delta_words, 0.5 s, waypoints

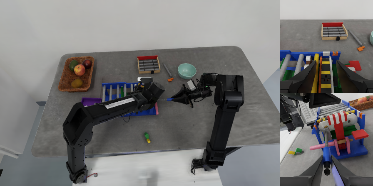R 174 759 479, -96 26 -12, -5 26 96, 14. L 16 689 516, -6 50 87, 100 1 6, 35. Camera 865, -1 82 57, 100 1 0

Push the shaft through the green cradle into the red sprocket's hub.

R left 13 up 2 near 1 tipaway 1 close 14 L right 0 tipaway 0 close 1
